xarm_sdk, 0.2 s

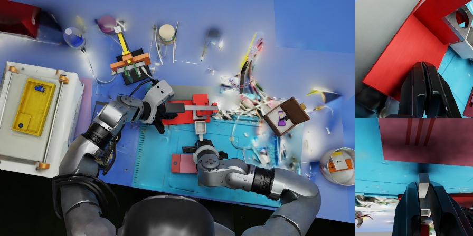R 214 -61 21, 45 6 -89, -12 99 1, 10. L 287 17 19, 5 -71 -70, -71 -52 48, 0. Camera 159 8 873, 14 0 -99, 4 -100 1
right.set_servo_cartesian([214.1, -61.0, 21.3, 179.2, 26.7, -173.8])
right.set_gripper_position(101)
left.set_servo_cartesian([286.6, 16.9, 19.4, 145.7, -32.0, -34.0])
left.set_gripper_position(0)

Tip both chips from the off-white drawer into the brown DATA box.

right.set_servo_cartesian([219.0, -59.7, 21.2, 179.5, 27.0, -173.5])
right.set_gripper_position(0)
left.set_servo_cartesian([285.6, 17.8, 17.5, 146.2, -31.3, -34.0])
